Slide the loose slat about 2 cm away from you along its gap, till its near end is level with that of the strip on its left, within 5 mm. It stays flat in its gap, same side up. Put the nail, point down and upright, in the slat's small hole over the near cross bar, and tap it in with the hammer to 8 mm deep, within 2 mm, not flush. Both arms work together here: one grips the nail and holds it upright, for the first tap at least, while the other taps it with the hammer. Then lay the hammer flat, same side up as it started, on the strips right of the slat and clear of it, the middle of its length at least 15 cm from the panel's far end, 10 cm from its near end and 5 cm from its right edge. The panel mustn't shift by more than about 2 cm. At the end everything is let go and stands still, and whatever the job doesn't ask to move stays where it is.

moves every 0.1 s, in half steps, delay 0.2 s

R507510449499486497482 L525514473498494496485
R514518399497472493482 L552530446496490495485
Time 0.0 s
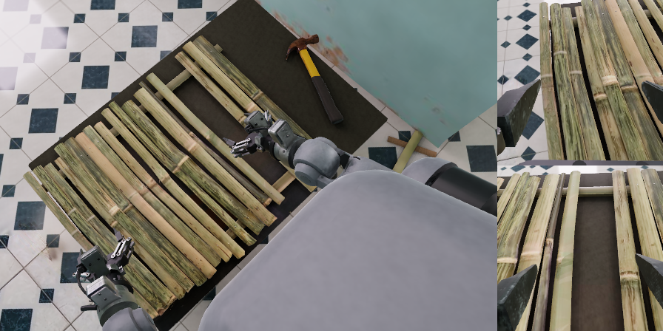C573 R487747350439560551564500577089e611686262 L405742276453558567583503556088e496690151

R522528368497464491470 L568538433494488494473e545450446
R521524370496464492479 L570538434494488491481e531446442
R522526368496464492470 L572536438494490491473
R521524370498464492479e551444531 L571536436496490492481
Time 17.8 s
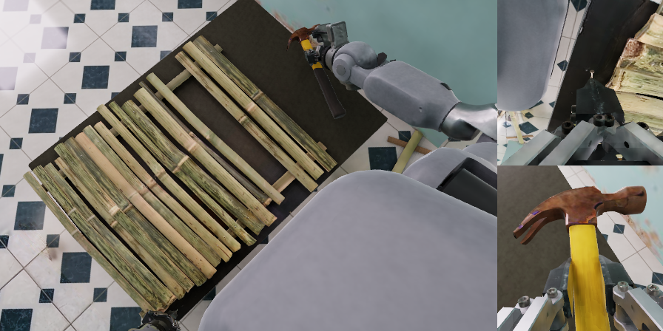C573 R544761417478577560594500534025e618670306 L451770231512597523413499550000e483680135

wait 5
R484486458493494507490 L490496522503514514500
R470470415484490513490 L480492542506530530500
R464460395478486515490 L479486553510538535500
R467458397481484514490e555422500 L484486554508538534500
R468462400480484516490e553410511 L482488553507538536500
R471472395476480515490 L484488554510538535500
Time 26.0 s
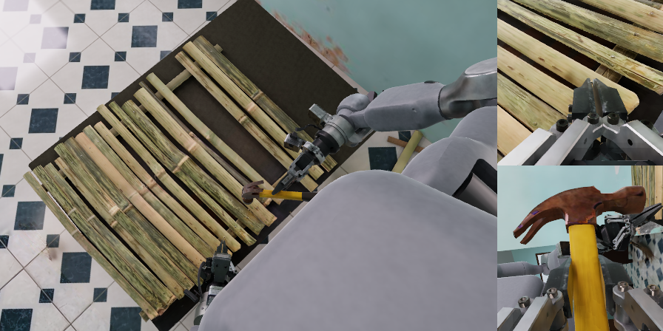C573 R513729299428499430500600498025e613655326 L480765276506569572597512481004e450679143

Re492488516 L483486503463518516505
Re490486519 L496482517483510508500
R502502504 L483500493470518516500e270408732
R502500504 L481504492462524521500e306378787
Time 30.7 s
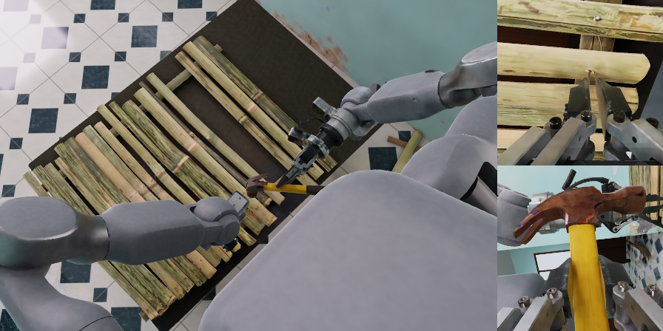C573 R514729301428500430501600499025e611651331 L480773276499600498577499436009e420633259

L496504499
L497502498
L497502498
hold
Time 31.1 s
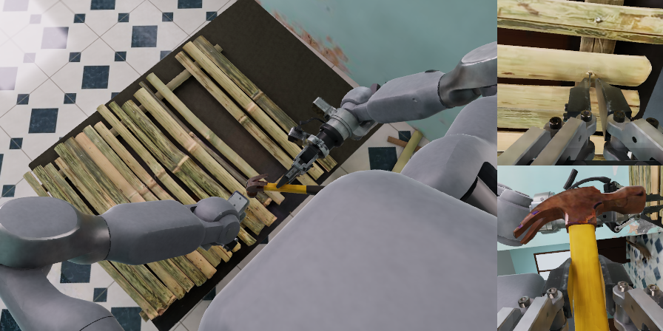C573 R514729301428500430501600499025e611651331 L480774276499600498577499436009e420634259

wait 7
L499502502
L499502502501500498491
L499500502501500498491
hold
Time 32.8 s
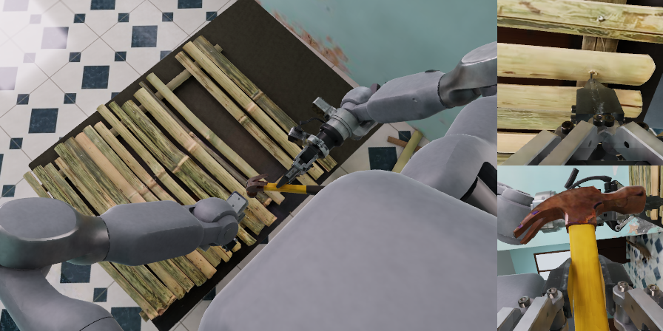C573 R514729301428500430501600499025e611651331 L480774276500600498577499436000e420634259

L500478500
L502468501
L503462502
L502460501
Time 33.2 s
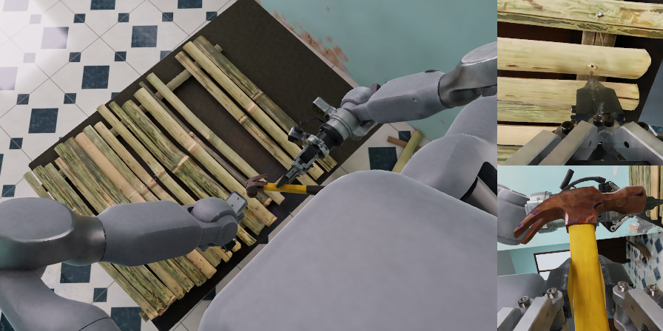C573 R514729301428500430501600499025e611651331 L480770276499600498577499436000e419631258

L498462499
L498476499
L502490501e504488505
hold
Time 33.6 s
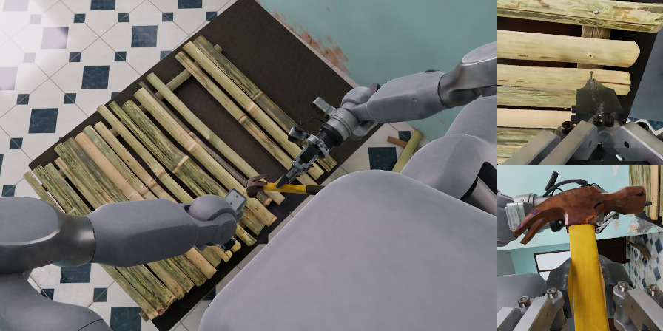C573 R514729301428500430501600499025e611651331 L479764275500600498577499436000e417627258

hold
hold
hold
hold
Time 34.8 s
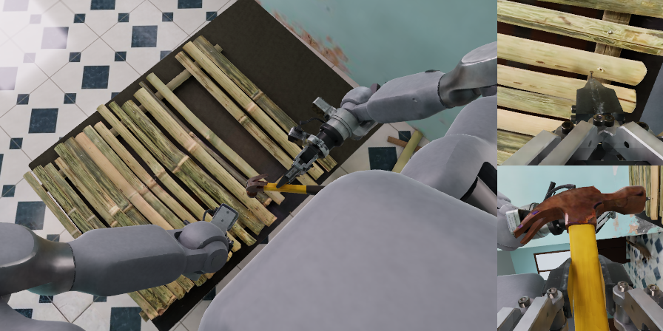C573 R514729301428500430501600499025e610651331 L479762279505596526584510447000e409631245

R496502495e491494511 L509498487536478485500
R492504487 L508500488536480485500
R482506473 L504504486535480487500
R472508462 L503506488535480487500e502574425
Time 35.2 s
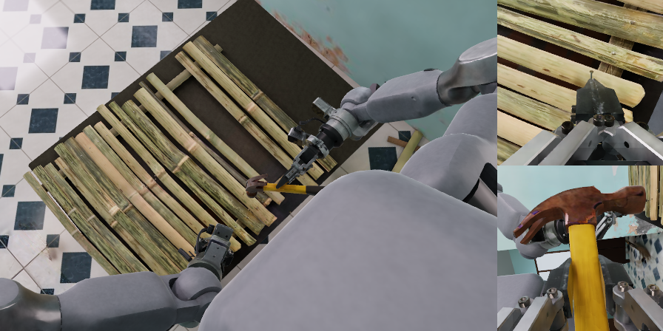C573 R514729300428501430501600500025e609651332 L480760279509583555592514464000e403643228

R466508454 L499508490535478487500e510576423
R465510451 L498510492535478487500
R464510450 L502510494537480488500
R464510450 L497512493537478488500
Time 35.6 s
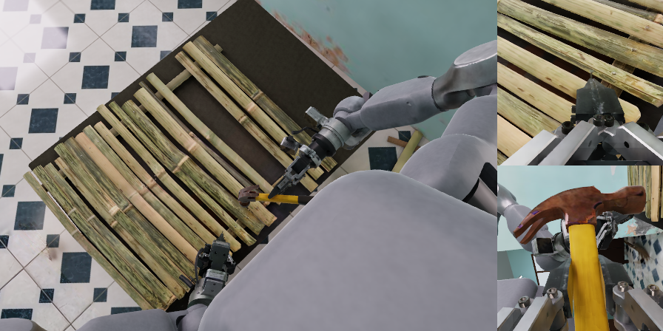C573 R507732293428501430501600501025e608654331 L481759280507563577598511482000e404657215

R464508450 L498512492535478487500
R465508451e483520501 L496510495534480489500e547576418
R469506456e482518502 L495510497529482493500e547568411
R473506458 L489514495526482493500
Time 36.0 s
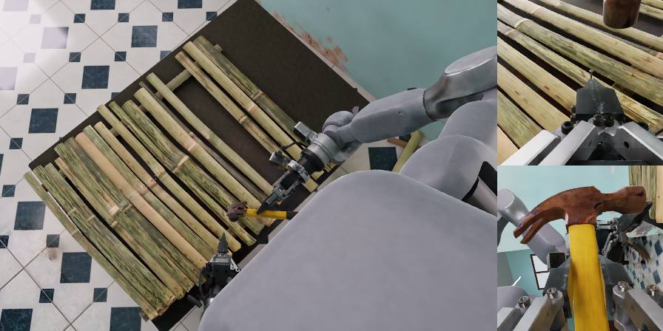C573 R500734284428501431501600500025e606658330 L483758280501539592600504497000e412671205

R474504466 L493510500518488495500
R478504471 L494512498508494498500e526524450
R489502481 L494502501e515512455
R498500489 L489506495
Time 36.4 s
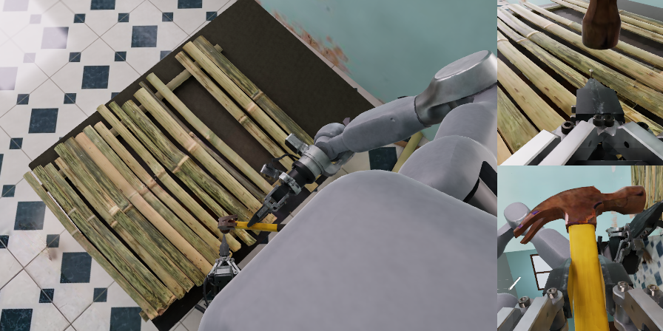C573 R496736278428501430501600500025e604661330 L483759280495526596600499505000e418680195

R499500494 L494502501
R499500494
R499500494
R501500496
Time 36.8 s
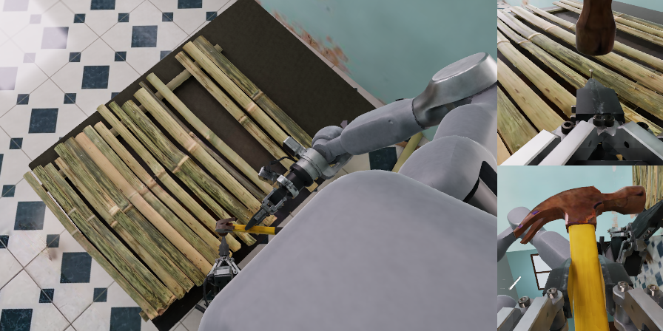C573 R495736277428501430501600500025e603662330 L481760280494526596600500507000e419681191

R501500496
R501500496
R501500496
R501500496
R501500496
R499498497
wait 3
R500500500 L501506498
R500504500 L504510498
R499510502 L504516501e518514469
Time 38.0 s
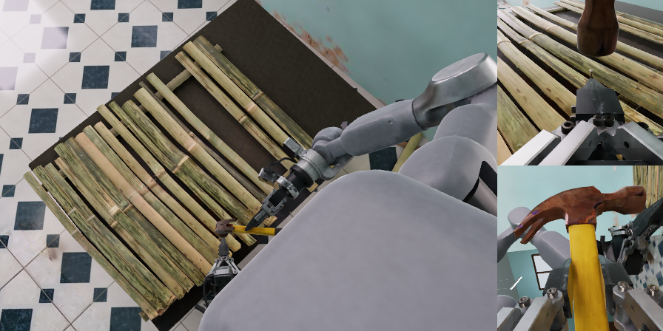C573 R495736277428500430501600500025e603662330 L481760279494527596600500507000e420681190

R501518503 L503520502e523516462
R502524504 L494528498
R502524504 L497526501
R502524504 L501520503
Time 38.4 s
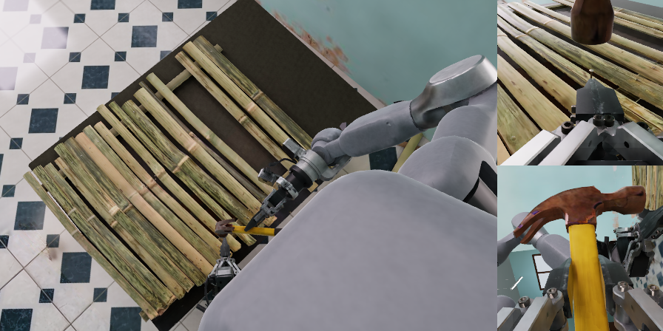C573 R495738277428500430501600499025e602663330 L482764279494527596600500506000e423683186

R502524504 L502518501e518512481
R501526503 L502514501e517510475
R501524503e482510505 L497512498
R501516503e487504506 L497506501
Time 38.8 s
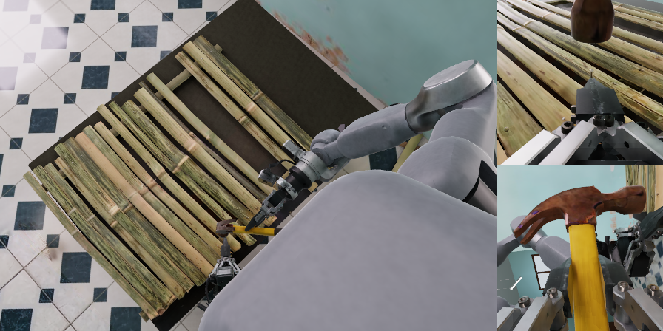C573 R495742277428500430501600499025e600666329 L482768279494526596600500506000e425685185

R501508503
R499502504
R499502504
R499502504
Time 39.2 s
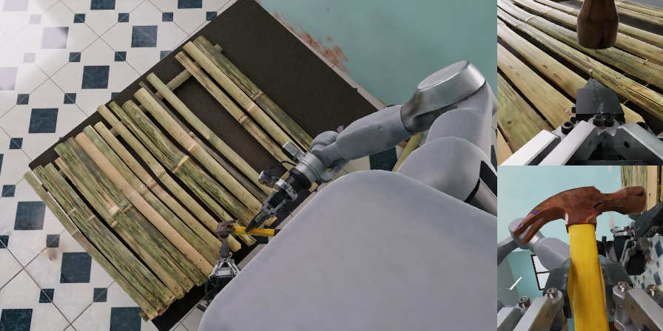C573 R495744277428500430501600499025e599667329 L482769279494526596600500507000e426685184

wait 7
L501502498
hold
L501506498
L501506498e511506483
L501508498e513506480
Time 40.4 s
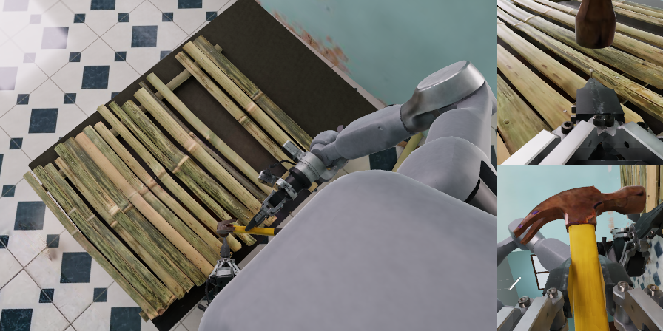C573 R495744278428500430501600499025e599667329 L482769279494526596600500507000e427686183

L498510496
L497506498
hold
hold
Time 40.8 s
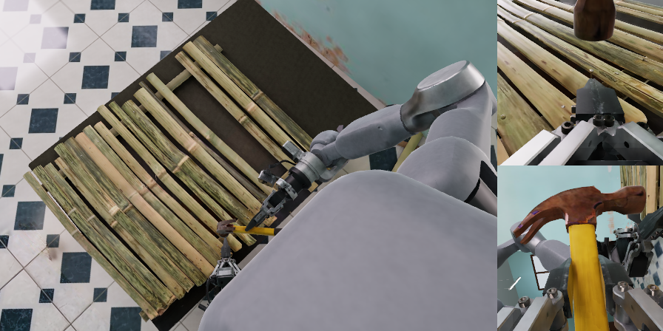C573 R495744278428500430501600499025e598668329 L482770279494526596600500507000e428686181

hold
R500534500
R500568500
R501556498
R501524498
R504480501
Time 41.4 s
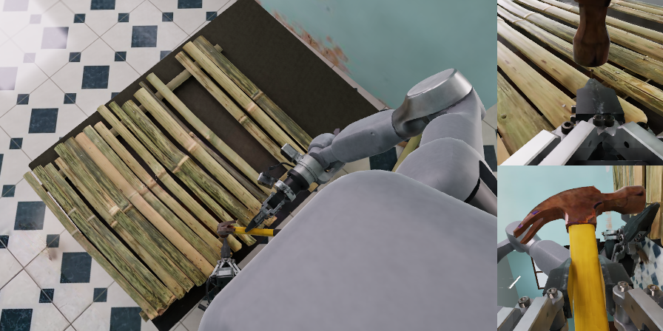C573 R495752278429499430500600499025e596671328 L482771279494527596600500507000e428686181

R504450501
R502456501
R498478499
hold
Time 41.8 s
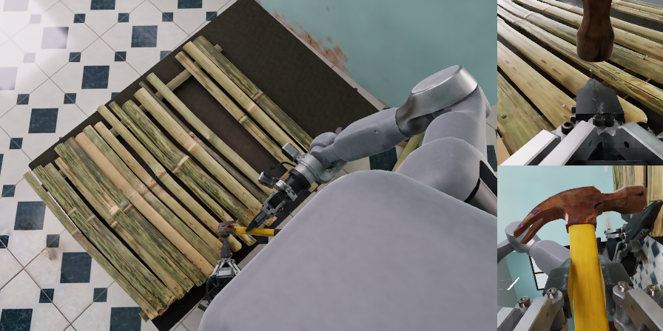C573 R496746278429500430501600500025e597669329 L482770279494526596600500507000e428686181

hold
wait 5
R500534500
R502566501
R501556498
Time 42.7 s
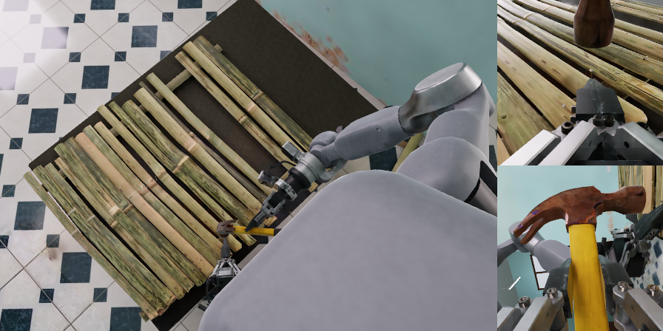C573 R495747278428499430500600499025e597669328 L482770279494526596600500507000e428686181

R504524498
R504480501
R506448502
R504454501
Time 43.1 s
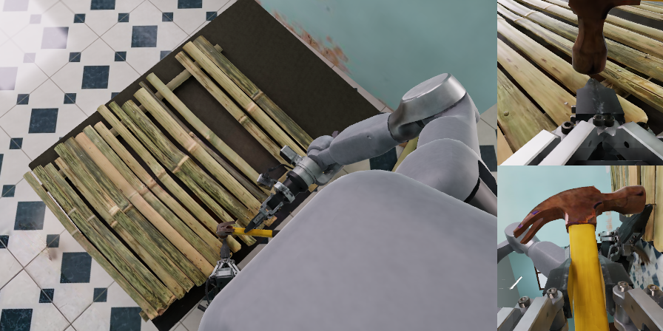C573 R495751278428500430501600499025e595672327 L482771279494527596600500507000e428686181

R498478499
hold
hold
hold
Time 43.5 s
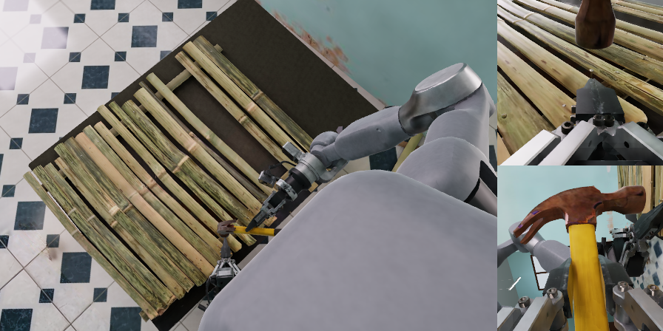C573 R496746278428500430501600499025e599667329 L482770279494526596600500506000e428686181

R500468500
R500438500
R499518502
R497618501
R501616496
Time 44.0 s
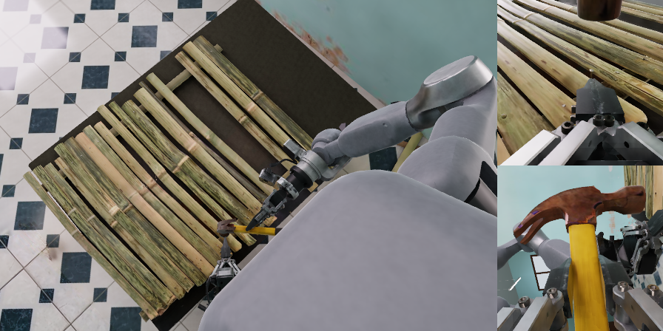C573 R495741278428499430499600499025e599667329 L482770279494526596600500507000e428686181

R504550498
R509480504 L502496501
R509436504 L502496501
R509442504
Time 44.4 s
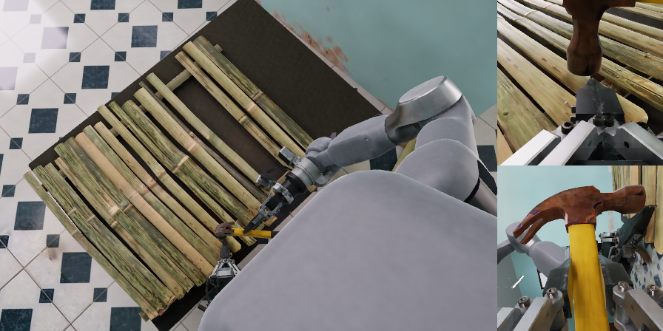C573 R494752277428499430500600499025e594673327 L482771279494527596600500507000e428686181

R500468500
R499496497
hold
hold
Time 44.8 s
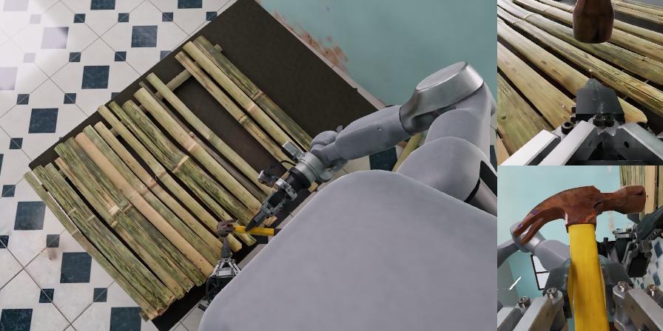C573 R495745278428500430501600499025e597668329 L482770279494526596600500506000e428686181

R501534498
R501570498
R501558498
R504526498
R506510502
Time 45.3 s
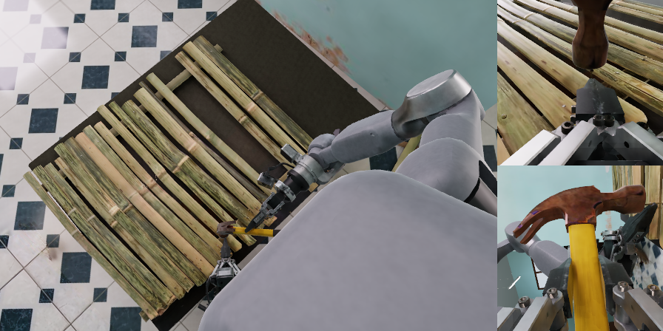C573 R495752277428499430500600499025e595671328 L482771279493527596600500507000e428686181

R506510502
R504510501
R504510501
R506510499
R506510499
R504510501
R504510501
R506510499
R506510499
R504510501
R504510501
R506510499
R506510499 L500500500500500500507
R504510501
R504510501
R506510499
R506510499
R504510501
R504510501
R506510499
R506510499
R504510501
R504510501
R506510499
R506510499
R504510501
R504510501
R506510499
R506510499
R504510501
R506444499
R507380497
R503360499
R498386496
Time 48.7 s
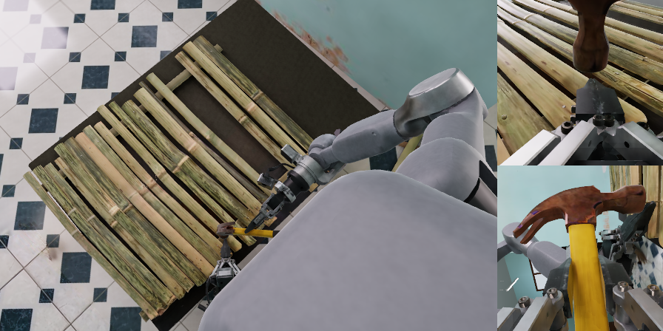C573 R496743278428502431502600500025e598668329 L482770279494526596600500506000e428686181

R499564497
R500726500
R503688495502502494490e422624444
R505564496e482540473
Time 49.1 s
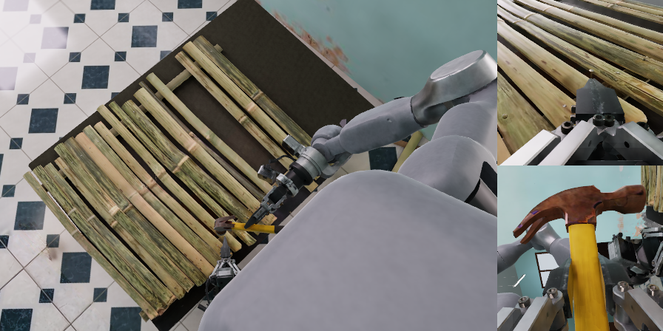C573 R495746278429498430499600499025e601664330 L482770279494526596600500507000e428686181

R504468505 L502496501
R511422505503500495490 L503496502
R508434503
R501468496
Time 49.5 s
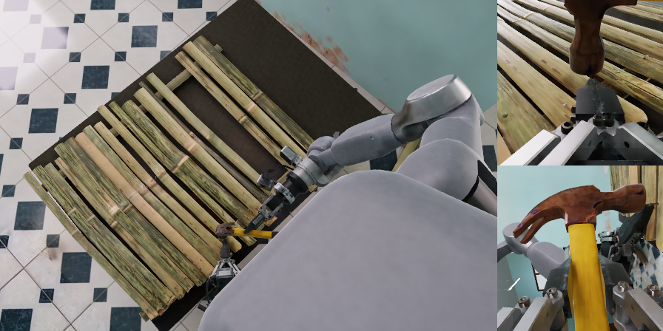C573 R496747278428501431502600500025e597672326 L482770279494526596600500506000e428686181

R501498496
hold
hold
hold
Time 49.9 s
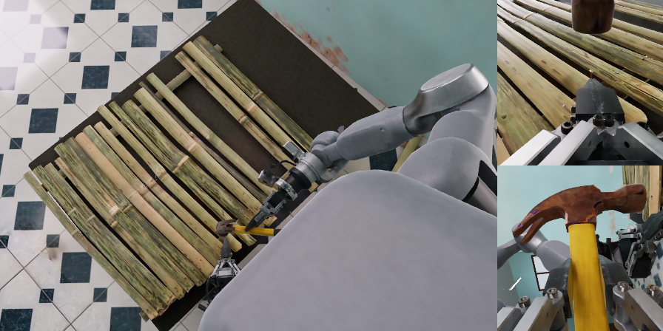C573 R495743277428500431500600499025e600667328 L482770279494526596600500507000e428686181

hold
L498498499500500500490
L498496499
L499496497
L501498496
Le507502483
Le508502484
L498502496
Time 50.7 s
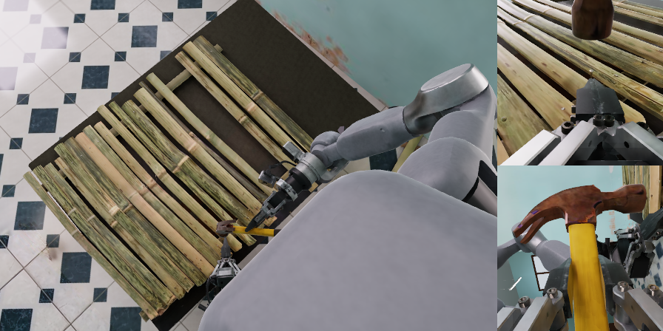C573 R495743277428500431500600499025e600667328 L482769279494526596600500506000e428686181

L501502498
L502502497
L501502496
L501502496
L501502496
L501502496
L501502496
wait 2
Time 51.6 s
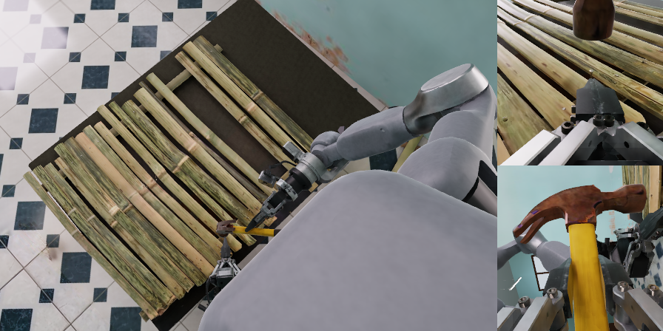C573 R495743277428500431500600499025e600667328 L482769279494526596600500507000e428686179

hold
L500502500500500500507
L500504500
L502506501
L502504501
Le509504489
Le508502488
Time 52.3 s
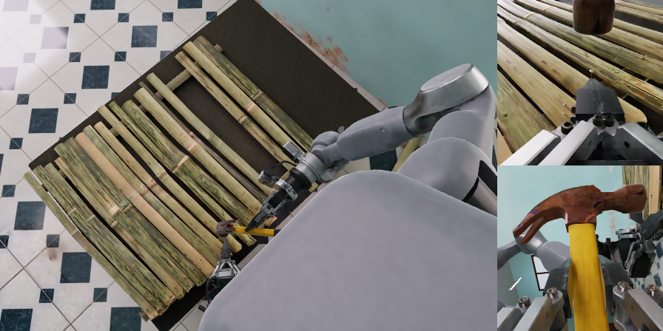C573 R495743277428500431500600499025e600667328 L482770279494526596600500507000e429686179

L497502501
hold
hold
hold
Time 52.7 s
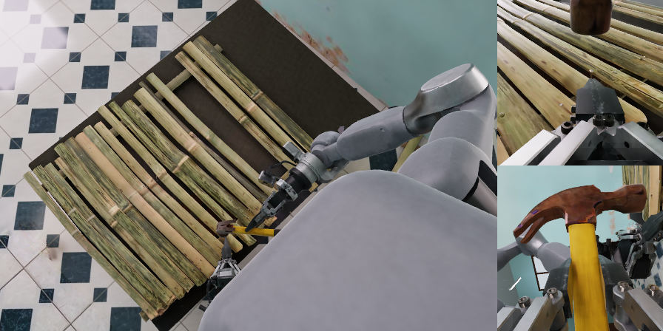C573 R495743277428500431500600499025e601665329 L482770279494526596600500507000e430687178

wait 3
R501464498
R501430498
R499412502
R497416501
R497584501
R496746502
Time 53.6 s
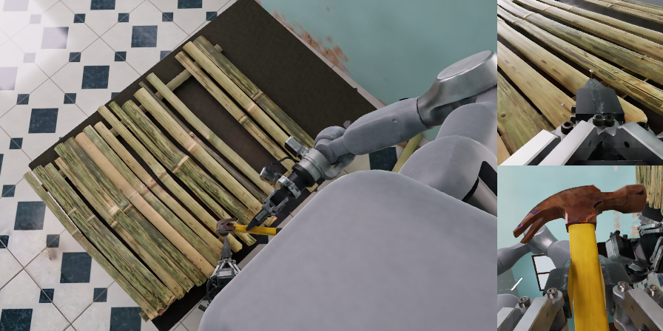C573 R496730277428500431501600499025e602664329 L482770279494526596600500507000e430687178

R498704499502500494490e407632446
R500576500e468546476
R498516506503502495490 L501496503
R509510508503502495490 L505492503
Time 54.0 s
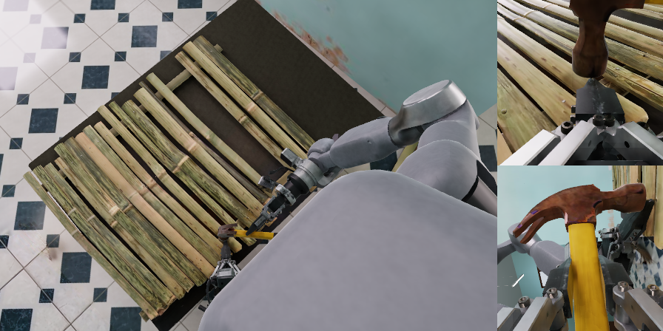C573 R494754276429497430498600498025e594676324 L481772278493527596600501507001e430687178

R507512504 L503494502
R505512503 L503494502
R505512503 L503494502
R505512503 L503494502
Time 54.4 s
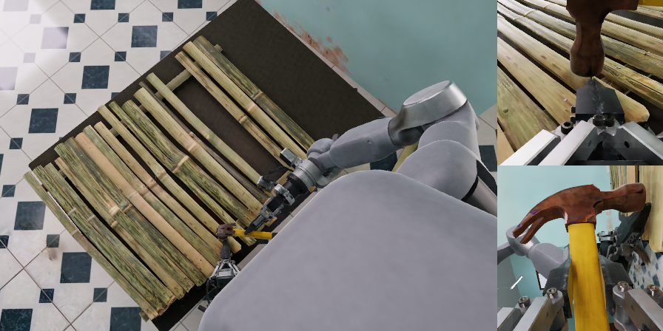C573 R495753276428498430499600498025e594676324 L482771278493527596600501507001e430687177

R505512503 L503496502
R505512503 L503496502
R505512503 L503496502
R505512503 L503496502
R505510503 L502496501
R505510503 L502496501
R505510503
R505510503
R505510503
R505510503
R504508501
R503506499
R503506499
R504506498
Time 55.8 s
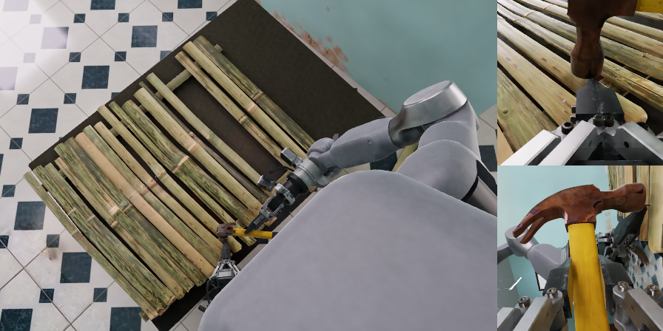C573 R495754277428498431499600499025e595675324 L482771278493527596600500507000e430687177

R504506498
R504506498
R504506498
R504506498
R504506498
R504506498
R504492498
R504478498
R502452497
R501426491 L494506498
R496434488496498507490 L489512495
R489458491496498507490 L493512493
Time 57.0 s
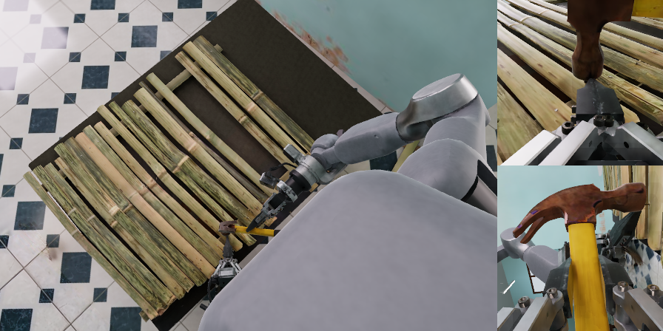C573 R497750278428504431503600502025e598671326 L483769280494525597600499506000e430687178

R489476495497500505490 L497508493
R488476497497500505490 L497508493
R488476497496500507490 L497508493
R488476497496500507490 L497508493
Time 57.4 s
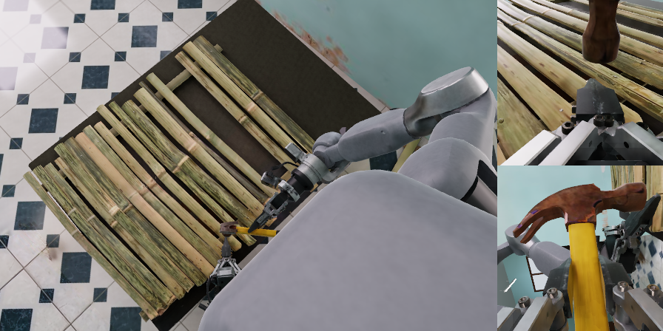C573 R497747277428503430503600501025e600668327 L482769280494525597600499506000e430687178

R488478497497500505490 L497508493
R488478497497500505490 L497508493
R488478497497500505490 L499506494
R488476497496500507490 L501504496
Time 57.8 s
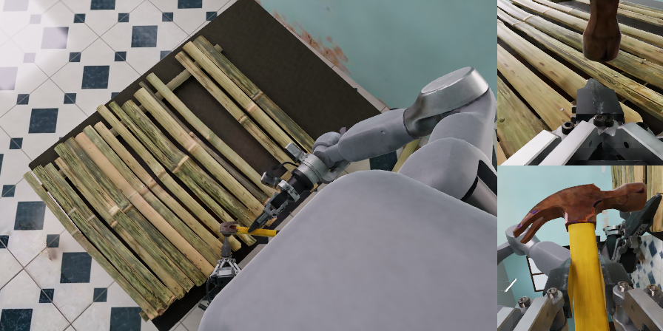C573 R497748277428503430503600501025e600668327 L482770280494526596600500507000e430687178

R488476497496500507490 L501504496
R488476497497500505490 L502502497
R488478497497500505490 L502502497
R488476497496500507490 L502502497
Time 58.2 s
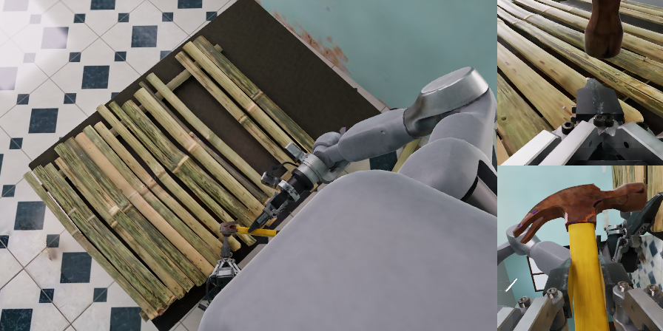C573 R497747277428503430503600501025e600668327 L482770279494526596600500507000e430687178

R488476497496500507490 L502502497
R488478497497500505490 L502502497
R488480497497500505490
R488478497497500505490
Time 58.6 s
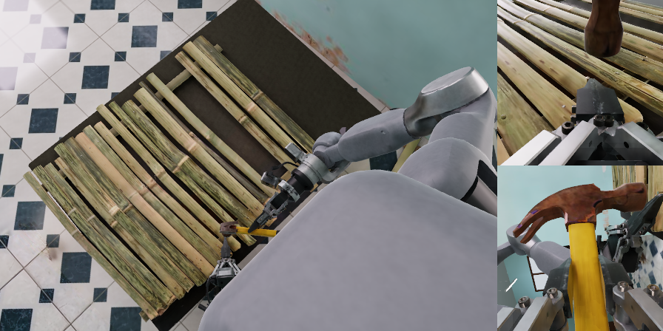C573 R497747277428503430503600501025e600668327 L482770279494526596600500507000e430687178

R488476497496500507490
R488476497496500507490
R488478497497500505490
R488480497
R488478497497500505490
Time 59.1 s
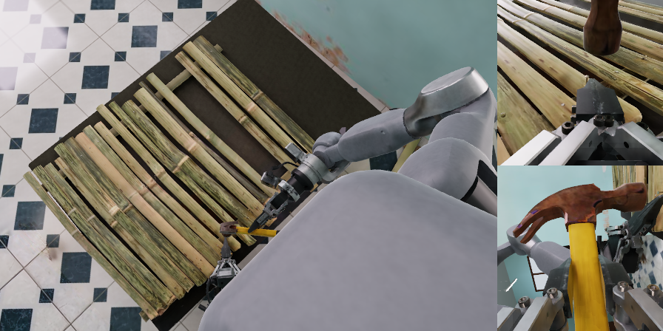C573 R497747277428503430503600501025e600668327 L482770279494526596600500507000e430687178

R488476497496500507490
R488476497496500507490
R488482499
R488484499
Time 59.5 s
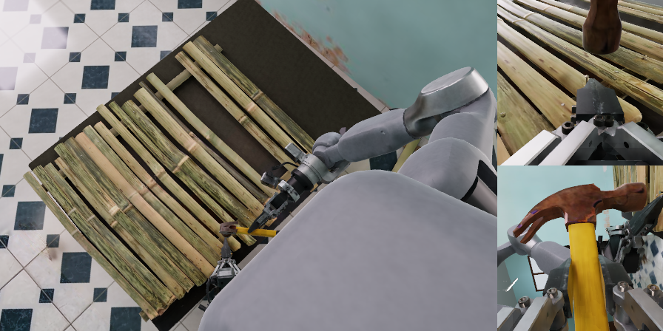C573 R497747277428502430502600500025e601668327 L482770279494526596600500507000e430687178

R491484499
R491484499
R491484499
R477486523517504497490 L501500496
R465486546534510492490 L501500488
R459478562543512490490 L499500490500500500514
R461478556541512489490 L497500493500500500511
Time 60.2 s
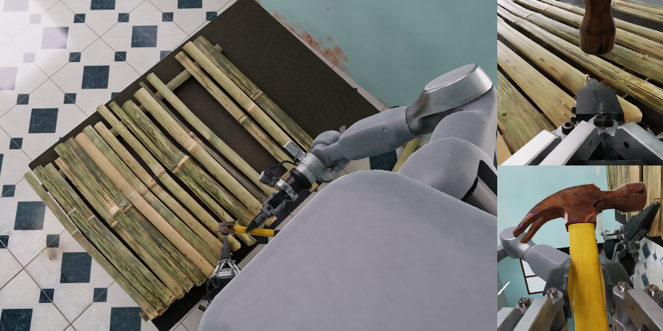C573 R494748282426514434508599513025e603663328 L482770278493526596600500507000e430687177

R461476551538510489490 L496498499500500500508e507498483
R460476553538510489490 L494498501e508498481
R459480555541510489490 L494496508
R458482553543510490490 L499496516
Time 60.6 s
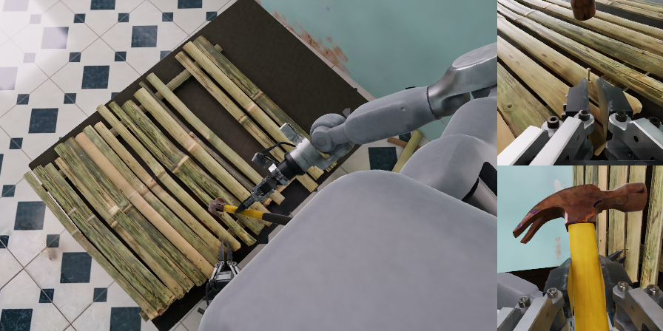C573 R488748294425541449521589540025e609652332 L481771276494527596600500507011e430686175

R459488552540510490490 L501496517
R460494550541510489490 L500494519
R460502550541510489490 L496496514502500501495e508502491
R457502546540508490490 L498496511502500501495e510502488
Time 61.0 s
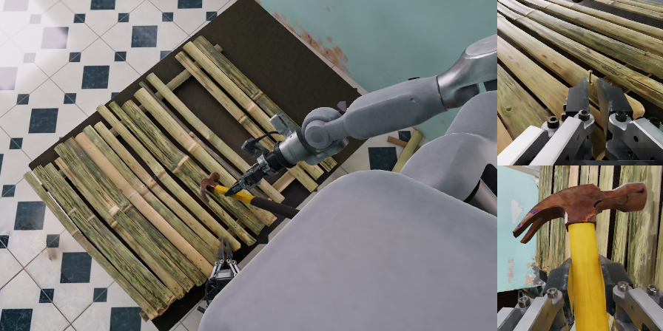C573 R483750307428563471536569563025e610648333 L481771278494527596600500507011e431686174

R456504545541508489490 L496500502500498500495
R455506547543510490490e471554493
R453506546542510491490e464564489
R455508542538510489490
